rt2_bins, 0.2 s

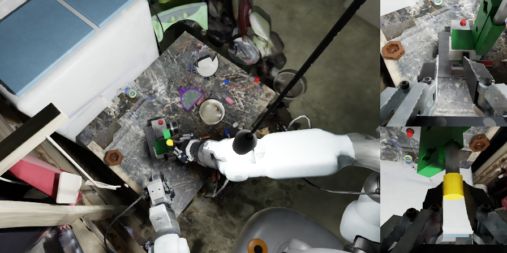R 652 -127 305, 70 5 -72, -6 100 1, 21. L 643 -16 265, 60 -51 -62, -65 -76 0, 27. Camera 483 17 1099, 17 -28 -94, -85 -53 0

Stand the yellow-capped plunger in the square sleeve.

0 128 128 126 128 128 128 255 128 128 128 128 128 128 180
